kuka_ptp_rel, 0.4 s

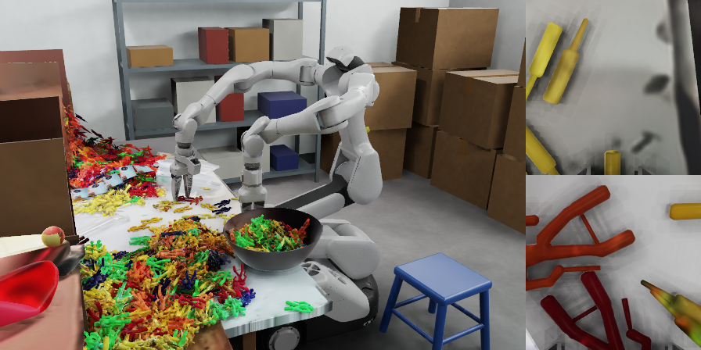R joints 24 -19 -132 -57 21 -7 60, 625 -222 16, 8 -15 -99, 89 45 0, 55. L joints -18 52 110 -117 -23 55 -52, 434 167 19, -1 -5 -100, -99 11 1, 21. Camera 975 1743 833, -33 -88 -34, -94 35 0

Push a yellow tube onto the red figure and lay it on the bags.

R: PTP_REL {A1 0.82, A2 0.35, A3 -1.66, A4 -0.41, A5 1.48, A6 0.16, A7 -0.80}
R: GRIP(54.7)
L: PTP_REL {A1 0.06, A2 -0.01, A3 -0.08, A4 -0.22, A5 -0.11, A6 0.23, A7 0.12}
L: GRIP(21.1)
